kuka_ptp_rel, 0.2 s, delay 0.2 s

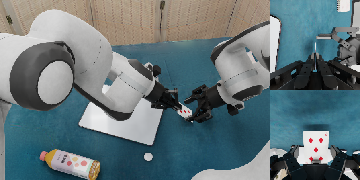R joints -43 22 25 -137 51 136 -10, 459 -273 52, 11 66 -74, -99 15 -1, 69. L joints -18 36 -22 -113 -73 149 -7, 462 -229 73, -11 -74 -67, -9 -66 75, 3. Camera -102 -31 875, 63 -5 -77, -8 -100 0

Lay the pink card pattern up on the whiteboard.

R: PTP_REL {A1 0.43, A2 -3.52, A3 -1.26, A4 -0.05, A5 -4.77, A6 -1.66, A7 0.81}
R: GRIP(69.6)
L: PTP_REL {A1 -2.51, A2 -1.76, A3 1.56, A4 -0.34, A5 5.30, A6 1.55, A7 -5.34}
L: GRIP(0.2)
